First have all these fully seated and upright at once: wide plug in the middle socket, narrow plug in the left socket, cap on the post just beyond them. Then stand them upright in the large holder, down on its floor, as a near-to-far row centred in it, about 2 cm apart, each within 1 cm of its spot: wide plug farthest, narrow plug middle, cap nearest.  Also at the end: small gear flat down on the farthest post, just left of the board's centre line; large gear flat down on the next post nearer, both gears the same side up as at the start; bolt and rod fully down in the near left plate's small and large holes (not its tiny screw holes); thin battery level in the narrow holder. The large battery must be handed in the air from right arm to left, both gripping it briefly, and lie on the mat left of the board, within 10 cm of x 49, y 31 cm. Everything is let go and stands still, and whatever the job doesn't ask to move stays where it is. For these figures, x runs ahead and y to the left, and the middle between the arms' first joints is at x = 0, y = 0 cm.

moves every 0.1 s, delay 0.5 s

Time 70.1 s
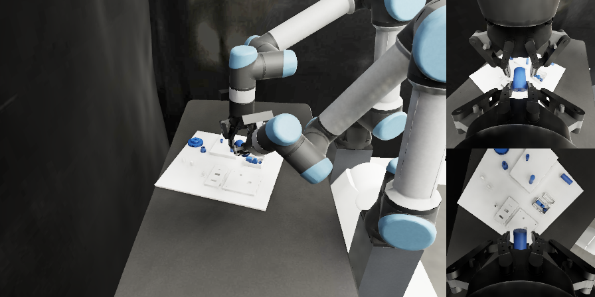C534 R514657492501600500593499536051 L517659484473567569593500536031

R519518539500480500485 L479527425
R528529550500473500489 L476537412
R538542564500465500500 L474546402
R545551575500458500500 L473553396
R550558583500454501500 L474555399
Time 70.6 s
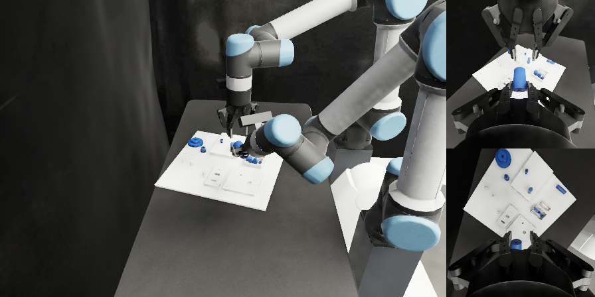C534 R512652500500600500592500539039 L515659477473567569593500536031

R553561587500451501500 L475556404
R552560584500453501500 L480551419
R550557580500455501500 L483547433
R543549567500462500500 L489539452
R536541555500469500500 L492533467
